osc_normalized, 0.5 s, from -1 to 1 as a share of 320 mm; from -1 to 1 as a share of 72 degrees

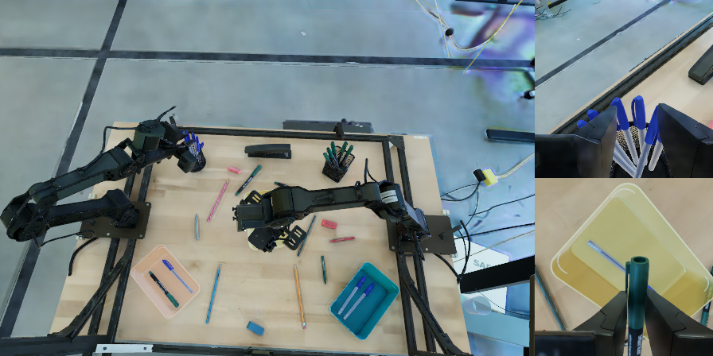R -29 -9 156, 18 14 -97, 56 80 22, 10. L 230 267 167, 68 -48 -54, -65 -75 -14, 27. Camera -298 -6 1039, 42 1 -91, 5 -100 1

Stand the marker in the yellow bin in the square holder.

[0.024, -0.011, 0.027, 0.015, -0.003, -0.050, 1.00, 0.001, 0.000, -0.001, 0.002, 0.005, 0.000, 0.31]
